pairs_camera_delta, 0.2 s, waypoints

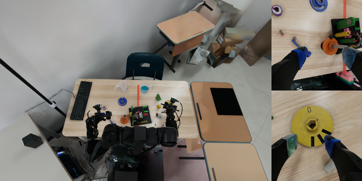R 322 137 1328, 25 -13 96, 91 36 -19, 42. L -220 180 1112, 34 -11 93, 92 -17 -36, 55. Camera 1268, 2 -50 -87

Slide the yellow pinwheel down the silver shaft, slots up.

R: position x=+1 y=+1 z=+8 rotation rx=-1.0 ry=+0.0 rz=+0.0 grip=+1 | L: position x=+0 y=+0 z=+0 grip=+1
